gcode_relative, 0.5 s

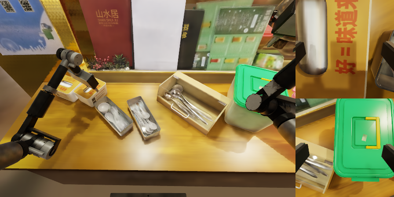R 602 -472 475, 48 -21 -85, -41 -91 0, 70. L 747 342 123, 27 -5 -96, -50 -86 -9, 70. Base. Head 0 50. Camera 146 -1 734, 64 0 -76, 0 -100 0

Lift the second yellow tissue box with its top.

T1 G91 G1 X0.0 Y0.0 Z0.0 A0.0 B0.0 C0.0 S70.2
T2 G91 G1 X0.3 Y0.0 Z-23.0 A0.0 B0.0 C0.0 S70.3
